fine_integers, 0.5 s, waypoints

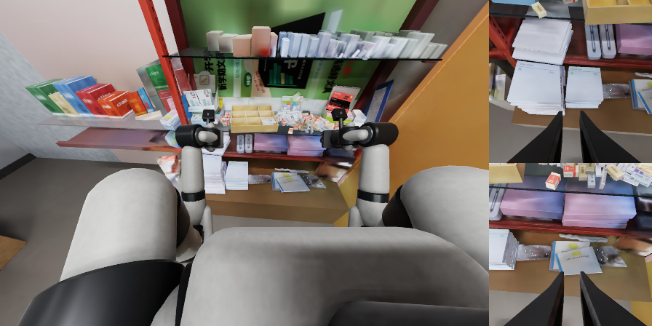R 548 -287 146, 76 0 -65, 0 -100 1, 15. L 549 191 144, 77 0 -64, 0 -100 0, 15. Base. Camera 63 60 512, 69 0 -72, 0 -100 0
54846,-28668,14620,28448,7,13198,1456,54900,19137,14384,28448,-29,13312,1534,0,0,0

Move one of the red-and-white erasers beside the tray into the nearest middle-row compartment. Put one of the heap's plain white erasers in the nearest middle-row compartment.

54844,-28663,14616,28454,63,13204,1556,54907,19127,14364,28312,-90,13376,1612,2395,500,-105
